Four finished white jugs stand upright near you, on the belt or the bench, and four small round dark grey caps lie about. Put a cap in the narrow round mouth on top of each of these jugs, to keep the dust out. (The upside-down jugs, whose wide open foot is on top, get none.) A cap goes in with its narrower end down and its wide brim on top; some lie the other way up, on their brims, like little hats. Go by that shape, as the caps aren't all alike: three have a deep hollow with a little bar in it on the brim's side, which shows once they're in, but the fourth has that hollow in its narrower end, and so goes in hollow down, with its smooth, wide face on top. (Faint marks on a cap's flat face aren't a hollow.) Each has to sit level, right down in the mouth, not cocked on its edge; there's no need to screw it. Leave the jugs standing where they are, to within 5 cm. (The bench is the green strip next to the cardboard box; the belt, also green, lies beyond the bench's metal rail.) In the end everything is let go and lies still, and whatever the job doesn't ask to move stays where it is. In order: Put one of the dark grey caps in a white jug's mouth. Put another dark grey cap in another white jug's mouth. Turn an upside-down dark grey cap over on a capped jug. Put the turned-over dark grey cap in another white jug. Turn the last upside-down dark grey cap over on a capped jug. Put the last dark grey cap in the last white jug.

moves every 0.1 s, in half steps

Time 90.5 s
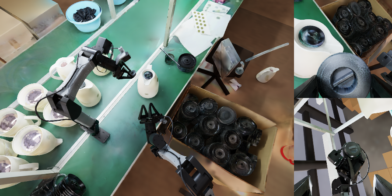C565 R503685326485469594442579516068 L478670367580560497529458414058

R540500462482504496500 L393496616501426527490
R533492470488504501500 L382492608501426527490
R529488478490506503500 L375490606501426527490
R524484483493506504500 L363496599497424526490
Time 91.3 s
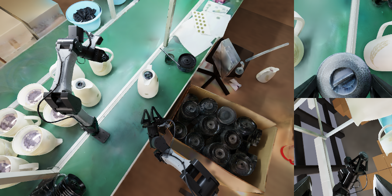C565 R506688322483477596445583510068 L436669395544579543588472461058

R518500499 L327500551491426527490
R516500500 L323500535488426526490
R516500500 L320498526486426526490
R516500500 L316500510486426525490
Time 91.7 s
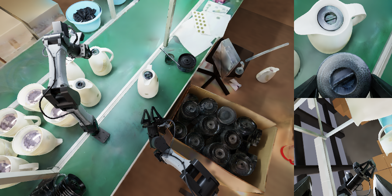C565 R506688322483477596445583510068 L410670400516586548598482498058

R516500500 L316500500484428525490
R516500500 L332506493485436523490
R516500498 L348512496487442522490
R512496499 L387524502490458515490
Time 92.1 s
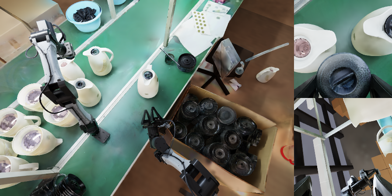C565 R506689322483478596446584510068 L387671399496590544596492526058

R510490499 L416532510493468512490
R510488499 L446528517496480509490
R510488499 L462524514497486505490
R510488499 L475524507495490503490
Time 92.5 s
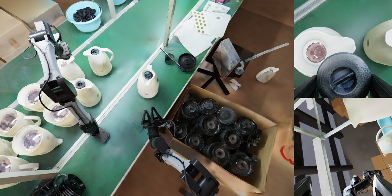C565 R506690322483478596446584509068 L379675401488590542593496535058

R510488499 L478520504496490501490
R510488499 L482516501496492501490
R510488499 L482514501497492503490
R510486499 L482514501497492503490
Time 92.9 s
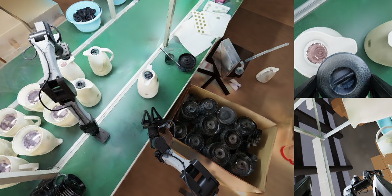C565 R506690322483479596446584509068 L379675401488590541593496536058

R508486500 L484514500496492501490
R506488500 L484510500497492503490
R504492501 L484510500497492503490
R504494501 L484510500497492503490
R504494501 L484510500496492501490
